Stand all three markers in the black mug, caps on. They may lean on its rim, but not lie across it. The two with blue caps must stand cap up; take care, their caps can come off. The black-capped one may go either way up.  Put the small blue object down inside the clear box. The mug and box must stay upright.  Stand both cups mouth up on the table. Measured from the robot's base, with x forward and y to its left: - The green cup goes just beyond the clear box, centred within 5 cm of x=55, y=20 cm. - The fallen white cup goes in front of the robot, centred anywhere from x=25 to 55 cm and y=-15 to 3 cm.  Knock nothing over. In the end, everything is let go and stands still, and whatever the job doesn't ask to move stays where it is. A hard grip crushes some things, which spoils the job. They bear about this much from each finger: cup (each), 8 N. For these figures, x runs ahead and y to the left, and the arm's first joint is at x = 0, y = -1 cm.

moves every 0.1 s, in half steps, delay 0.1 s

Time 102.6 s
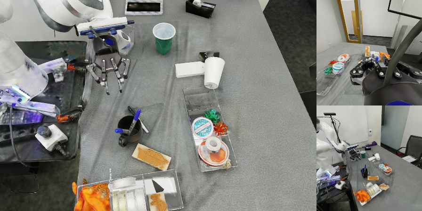C563 R468630325524520405403498475033e374535422

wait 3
R503502501
R501502502
R504502505e499496498
R511496515506496498500e494488490
R521488530510494494500e485474478
R532480547515488489500e474456463
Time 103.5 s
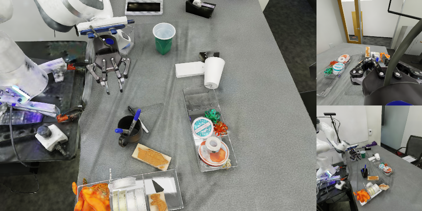C563 R469629325525519405403499475033e373534422

R538476562521486487500e468438442
R541476574529484486500e467420420
R540480581536482487500e472406399
R537486584540482488500e480396378
R532498582544482491500e494394360
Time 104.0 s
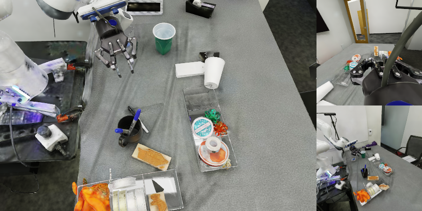C563 R478620337538525411408513464033e366527414

R524516579546484496500e512396346
R519534572546484501500e535402337
R512554566544486508500e559412333
R506576556539488512500e583424334
R497598546535490518500e609440343
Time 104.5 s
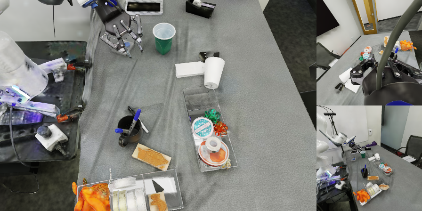C563 R485619352553542426415529456033e364512391

R489618537531490522500e631458355
R481638527524492527500e648476376
R472652516517492530500e661494402
R465662504508492531500e669510428
R458664491501492530500e669524454
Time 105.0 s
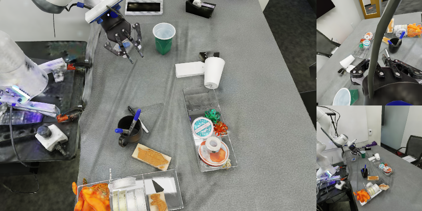C563 R483636359554560441416529453033e381505370

R452662479494490528500e664536478
R450654467488490529500e653546500
R448640457483490527500e639552518
R452624446479490522500e623554532
R457606442479490517500e605554539
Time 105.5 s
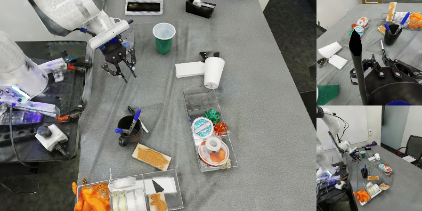C563 R474661356548567443417515447033e404510366

R462588440478490515500e588552542
R468570442479490513500e571546540
R474552448482492509500e554538536
R481536458485494506500e540530529
R487522469489496505500e527520519
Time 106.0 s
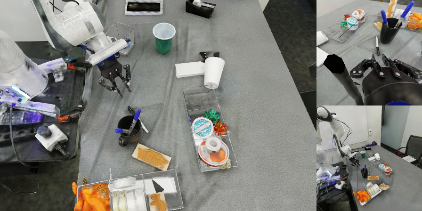C563 R469674349546566441419504441033e416516371

R490514476491498504500
R492510480493498503500
R492508480493500503500
R489508479493500503500
R490508480493500503500
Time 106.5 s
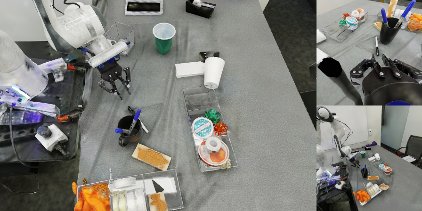C563 R469675347546565440420502441033e418518373

R491506489494498502500
R495504493
hold
hold
hold
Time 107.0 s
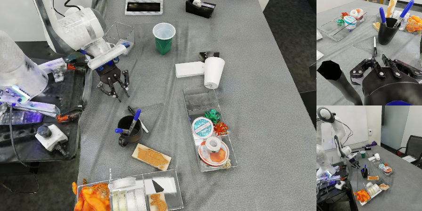C563 R467677345546564438420500440033e420519373

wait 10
R511514489
R521530478
R528544467
R528556463
R522560465501506502500
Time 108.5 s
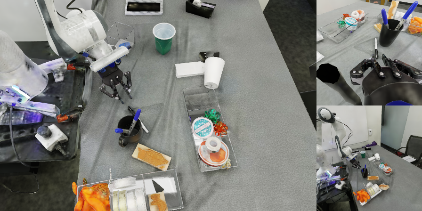C563 R471677343548563439421500439033e421520373

R519562468502506504500
R516556476
R512550482
R506542489
R500536496
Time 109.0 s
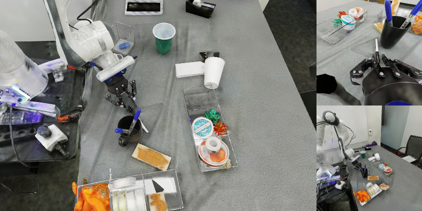C563 R475683337547562437420500440033e428526373

R497530499503502503467
R496526500505502502467
R494524500505502502471
R493522499503504503480
R493522499503504503487
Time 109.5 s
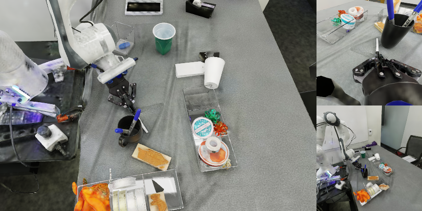C563 R475684337547562438420500439013e430527373

R493522499503504503487
R493522499503502503487
R494522500
R494522500
R494520500
R494520500
R496504502
R500486504
R512450513
R522414521
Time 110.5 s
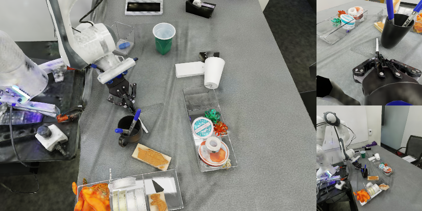C563 R476684337547563438420501440013e428526372

R533376528
R536354530
R531342533
R523342534
R504384524
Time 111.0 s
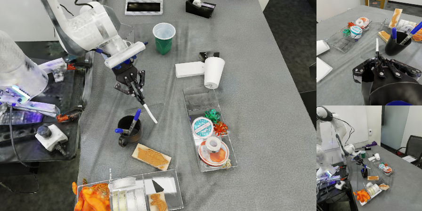C563 R486666341547563438420501441013e417516368

R487428516
R475466508
R472488505500502506490
R476494505500502506490
R481492506
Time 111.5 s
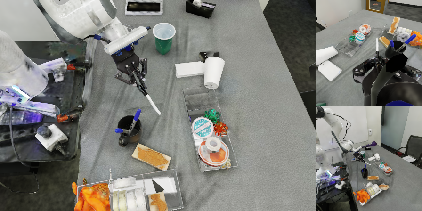C563 R487655343547563438420501440013e405510365

R485490506
R491490504
R494492502
R498494501
hold
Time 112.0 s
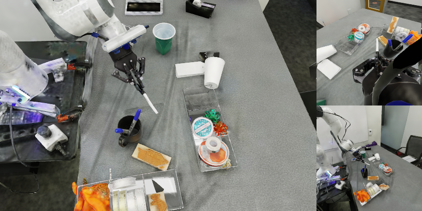C563 R485654344546564438420500441013e403509365

hold
hold
hold
hold
hold
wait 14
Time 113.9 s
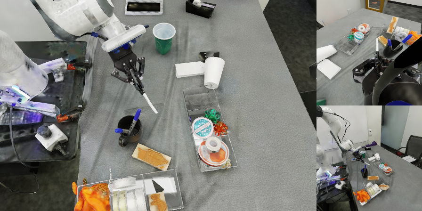C563 R485654344545564438420500441013e403509364

hold
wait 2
R501472491513508501490
R501444482527518502490
R504414472538524502490
R505390465544526501490
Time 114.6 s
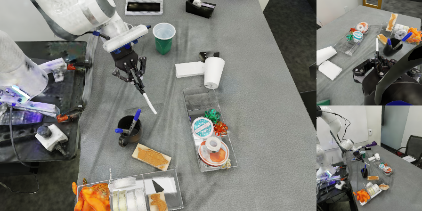C563 R485653344541569440416503446013e400508363

R500380463545526499490
R494380466545526499490
R487390469546524501490
R480402473546524501490
R477418475546524501490
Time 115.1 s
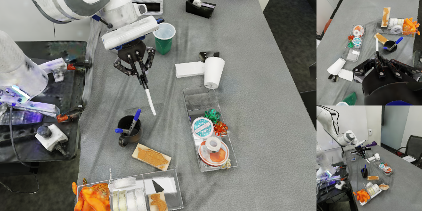C563 R489633337529585455407515467013e381504353

R477428475544524501490
R477440475545524503490
R478448472544524506490
R478456472542524507490
R480462472542524509490
